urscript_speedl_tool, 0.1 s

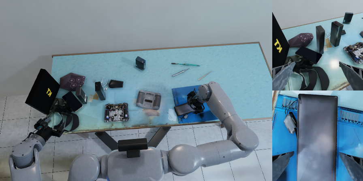R 354 1196 373, -17 98 -6, -30 0 95, 82. L -431 1011 240, 23 58 78, 95 3 -31, 83. Camera 1219, 0 93 38, 100 1 0

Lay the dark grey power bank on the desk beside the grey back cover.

speedl(in_tool([-0.003, 0.001, 0.005, -0.02, 0.00, 0.07]), a=5) # right
rq_move(123) # right
speedl(in_tool([0.000, 0.000, 0.000, 0.00, 0.00, 0.00]), a=5) # left
rq_move(0) # left
